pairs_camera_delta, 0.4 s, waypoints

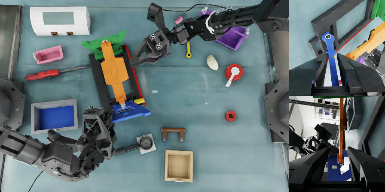R -31 -103 743, -85 51 -11, -5 13 99, 28. L -97 59 724, 23 -53 82, -15 -85 -51, 13. Camera 783, 0 -26 -97

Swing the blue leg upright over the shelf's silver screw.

R: position x=-17 y=+11 z=+3 rotation rx=+0.4 ry=-0.3 rz=+0.1 grip=-6 | L: grip=-1
